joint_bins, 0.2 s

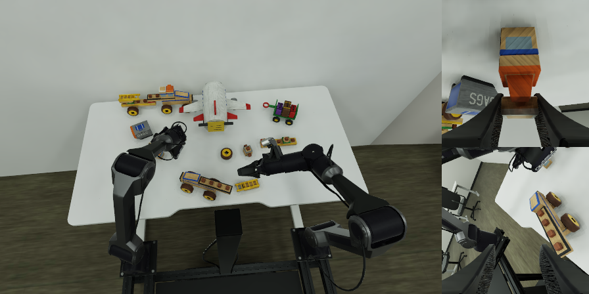R joints 11 74 -38 72 63 -53, 204 -76 234, 9 89 -46, 46 -44 -77, 45. L joints -25 121 -78 49 62 61, 417 276 66, 26 60 -76, -92 40 1, 31. Camera -145 19 1007, 50 -3 -87, -7 -100 -1

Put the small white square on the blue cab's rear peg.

128 128 128 128 128 128 116 128 127 129 128 128 128 0
